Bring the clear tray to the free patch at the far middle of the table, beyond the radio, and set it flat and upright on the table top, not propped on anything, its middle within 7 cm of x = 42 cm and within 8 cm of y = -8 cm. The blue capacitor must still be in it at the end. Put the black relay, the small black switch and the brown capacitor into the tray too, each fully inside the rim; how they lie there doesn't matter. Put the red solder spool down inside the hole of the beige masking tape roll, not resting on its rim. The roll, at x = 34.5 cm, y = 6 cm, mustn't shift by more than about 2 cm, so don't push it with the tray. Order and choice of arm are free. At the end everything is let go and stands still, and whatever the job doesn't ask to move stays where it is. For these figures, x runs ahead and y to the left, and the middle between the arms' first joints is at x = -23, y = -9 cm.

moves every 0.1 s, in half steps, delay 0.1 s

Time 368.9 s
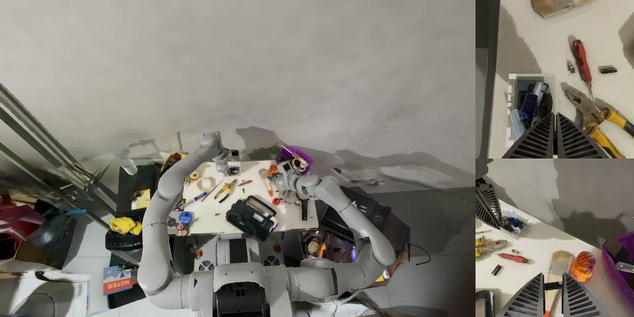C557 R539797412460575553582503558025e608747300 L484816426520598498505497400002e439698353

R500494504 L503512501
R498494504e512480500 L501514502
R499496503e513480499 L501514502
R506494506 L500510500
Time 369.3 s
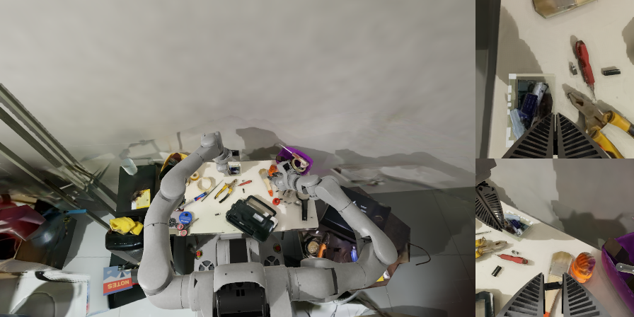C557 R538797413460575553582503557025e609745300 L485817426520598498505497400002e440699353

L498506501e513500499
L497504502e513498499
L500496504
L499496503
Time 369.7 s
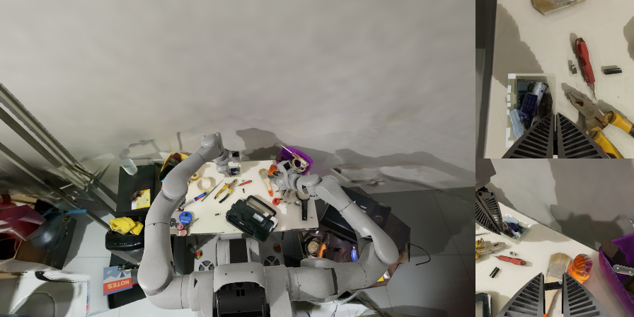C557 R539796413461575553582502557025e610744301 L485819426520598498505497400002e442699353

hold
hold
hold
hold
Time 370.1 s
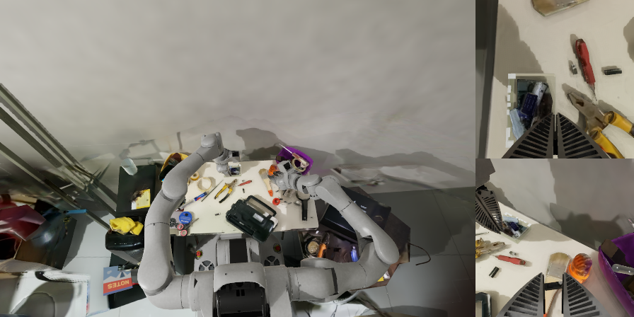C557 R539796413461575553582502557025e610744301 L485818426520598498504497400002e442699353

hold
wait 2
R493500504499496498500 L502500499500500500514
R485500507499492494500 L502498499500500500512
R472500519499484487500 L500486500500500500510
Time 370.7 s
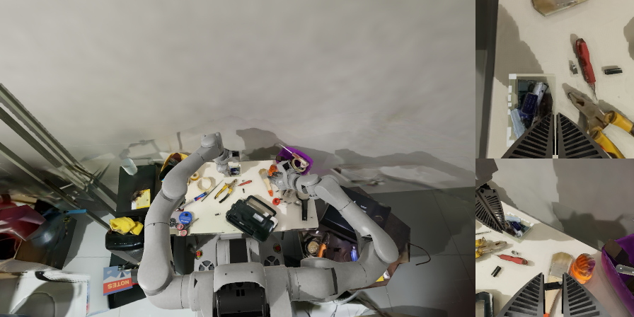C557 R538797413460576552581502559025e609743303 L485818426520598498504497400007e441698353

R458498528498476482500 L498472501
R452488536498474482500e468474593 L492466475499496498500
R452484541500474481500e468462593 L485466448500494496500
R471476541503482486500 L480472456500494496500
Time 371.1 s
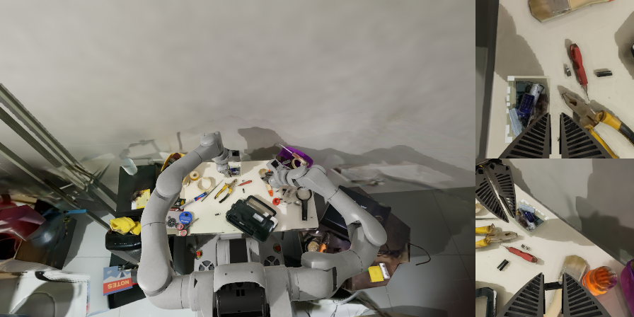C557 R529802415462583542570496571025e603742316 L485814423521598498505497400012e435695353

R473476536503484489500 L476480454500492496500
R471496525499484487500 L478488441501492495500
R464496525498482485500e469460561 L471492429501492495500
R473490521499488491500e486458542 L478494453501494497500
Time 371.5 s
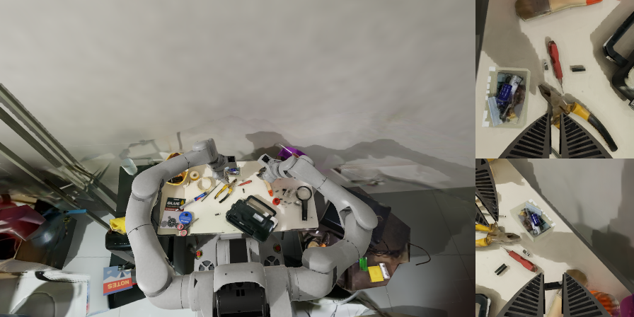C557 R523802419466587536559491580025e598737327 L482810412525597500510497400012e418690350

R478478532502488492500 L479496454501494497506
R470492528500484488500 L481498442501492495506
R462496526499480487500 L475500429500492496500
R471490522500488493500 L480504451499494498500
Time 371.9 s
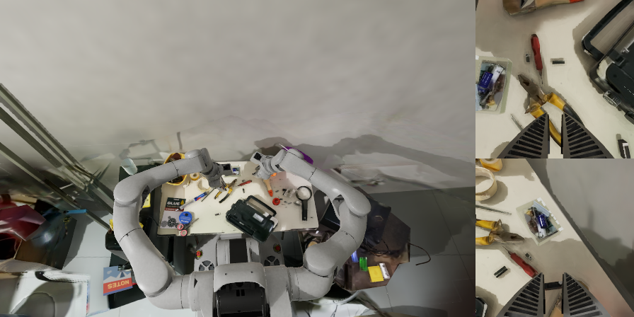C557 R517803423470591530548488587025e592730337 L477810399528596502515498401017e403690344

R471490522502488492500 L482504452500494496500
R470504520499482487500e466456540 L481506439501492495500
R460502522499480487500e457448545 L475510424500492496500
R470480532503488493500 L480508449498494497500
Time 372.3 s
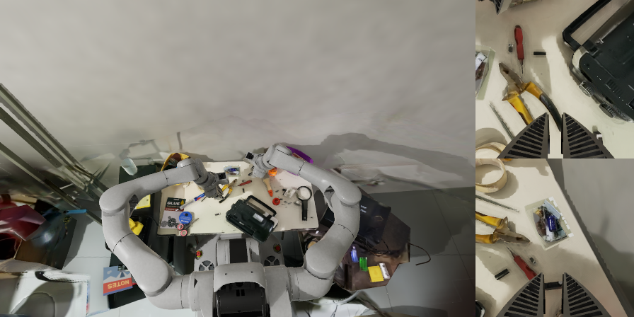C557 R513806424474593525539487591025e586725343 L475810390530595504518498402017e394691338

R468486529502486492500 L481510450498494497500
R467504523498480485500 L481512442501492495500
R458504523498480485500 L477516432500492496500
R451502528500478484500 L480516449498494497500
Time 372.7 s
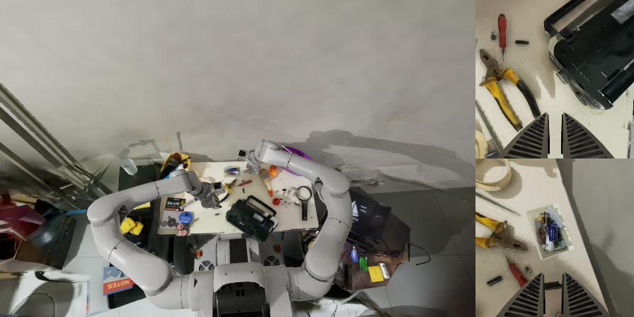C557 R507806429479595521527485595025e577719349 L471812379533594505523497403017e385694331

R453506526500476484500 L487514468
R457502522499478487500 L494512478501498497500
R465502519498484489500 L499506487
R472506515498486489500 L500502493
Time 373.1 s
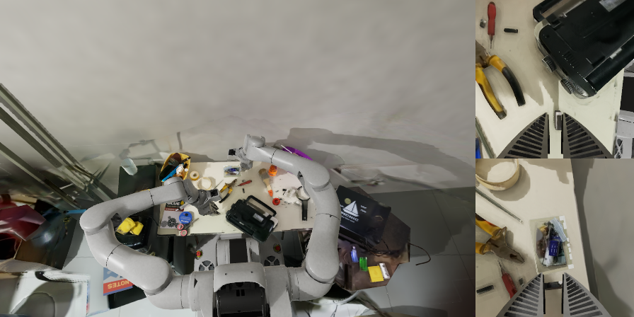C557 R500808433486598517512485598025e564715354 L469814373534594506525497403017e381695326

R477506512499488491500
R480504510499490494500 L503502498
R485504507500492496500
R488504507500494496500
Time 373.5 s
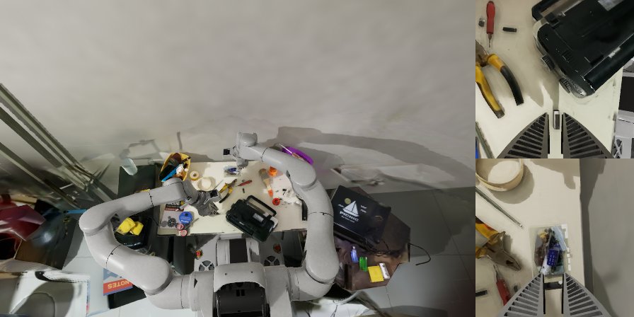C557 R496810435490598515504486599025e555714355 L468814373535594506525497403017e380696326

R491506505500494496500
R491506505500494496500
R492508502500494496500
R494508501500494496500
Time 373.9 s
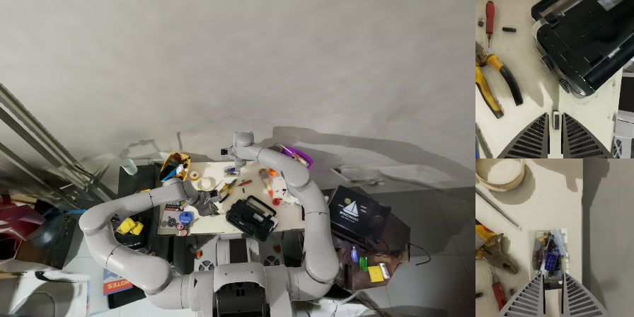C557 R494810436492599514499486599025e550715355 L469815373535594506525497403017e380696326

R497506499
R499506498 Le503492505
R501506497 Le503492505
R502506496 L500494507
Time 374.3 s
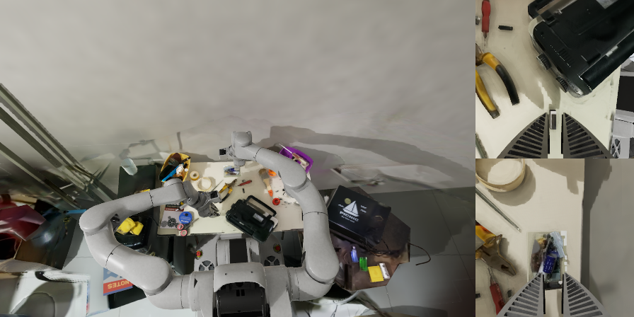C557 R493810436493599514497486599025e548715355 L469815372535594505525496403017e381696326

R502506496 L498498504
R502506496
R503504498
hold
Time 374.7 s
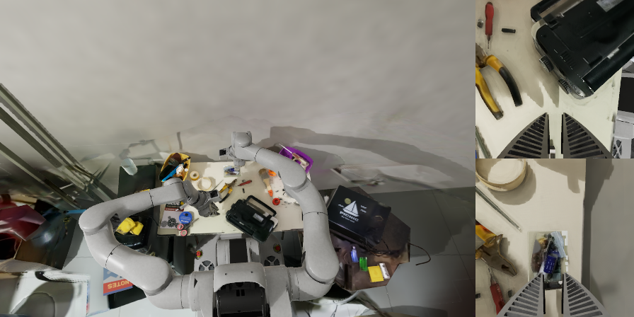C557 R493811436493599514497486599025e548715355 L469815373535594506525497403017e381695326

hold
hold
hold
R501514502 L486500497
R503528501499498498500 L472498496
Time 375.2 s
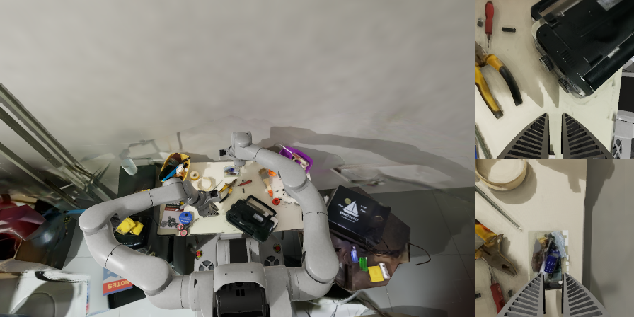C557 R493812436493599514497486599025e548716355 L468815372535594506525497403017e380695325

R500532500 L450496495
R496526498 L443496495
R496520498 L449496496
R498512501 L460496496
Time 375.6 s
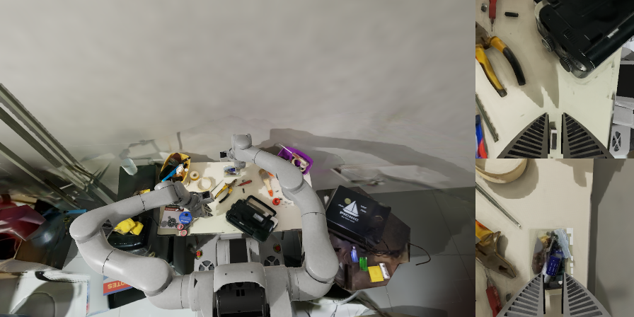C557 R494817436494599513496487599025e546718354 L459815371535594505525496403017e376694319

R499504503 L467498497501502502500
L477498497
L491500501
L500504500
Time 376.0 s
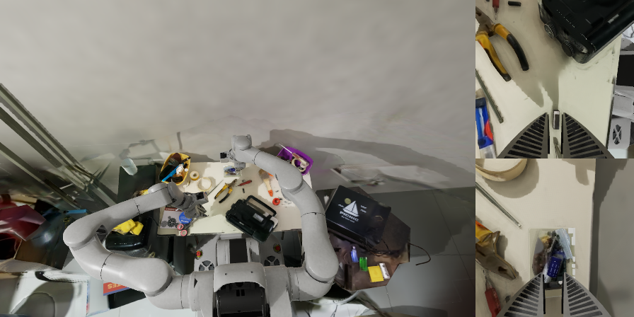C557 R494818436494599513496487599025e546719354 L453814371534594506525497403017e373693314

L500512500
L500516500
L500514500
L500512500
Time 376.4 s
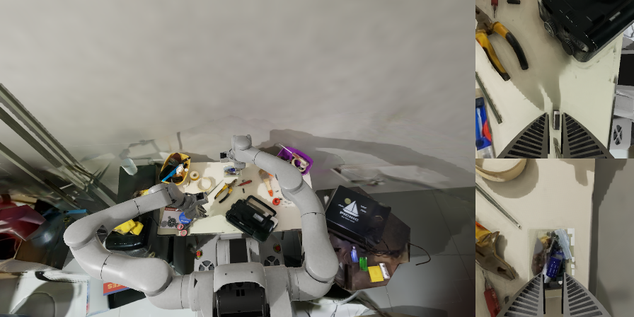C557 R494818436494599513496487599025e546719354 L453816371534594506525497403017e373694315

L500514500
L500514500
L500514500
L498512501
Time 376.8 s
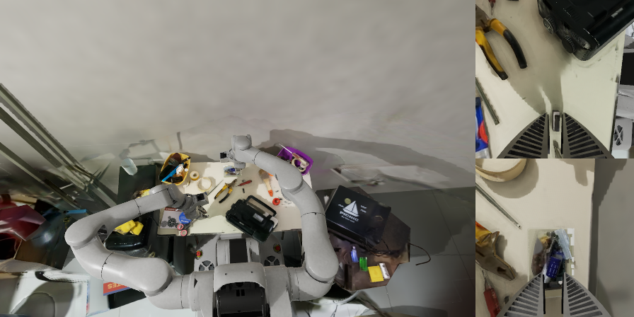C557 R494818436494599513496487599025e546719354 L453818371534594506525497403017e374695315

L498508501
hold
hold
hold
hold
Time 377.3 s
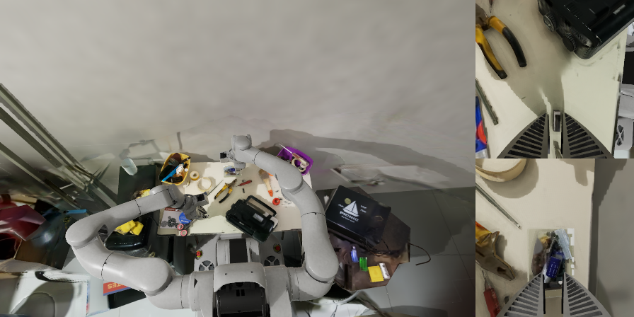C557 R494818436494599513496487599025e546719354 L453819371534594506524497403017e374695316

hold
hold
R500498500500500500514 L500500500500500500491
R500498500500500500506 L500500500500500500491
R500482500
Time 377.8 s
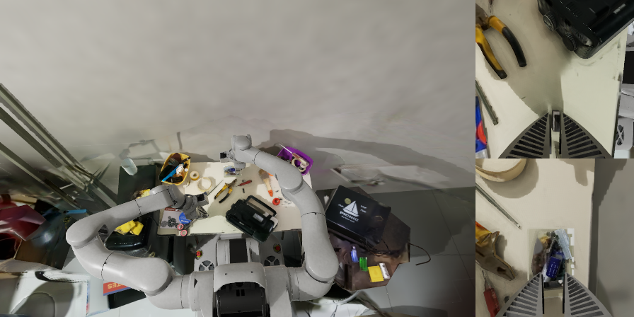C557 R494818436494599513496487599033e547718354 L453819371534594506524497403007e374695316

R500468500
R518456484500512504500 L500486500
R536454466501526509500 L500472500
R535464476500522507500 L500476500
